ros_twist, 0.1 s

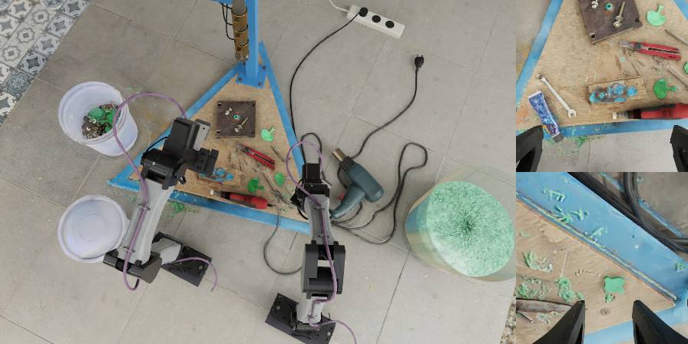R 344 -84 44, 5 -2 -100, -22 -98 1, 32. L 287 263 318, 44 7 -90, 12 -99 -2, 89. Camera 77 -31 1291, 23 11 -97, 44 -90 0

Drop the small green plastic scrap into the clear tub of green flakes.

right_twist: {linear: {x: 0.006, y: 0.000, z: -0.031}, angular: {x: 0.00, y: 0.00, z: 0.00}}
right_gripper: {position: 0.031}
left_twist: {linear: {x: 0.000, y: 0.000, z: 0.000}, angular: {x: 0.00, y: 0.00, z: 0.00}}
left_gripper: {position: 0.090}
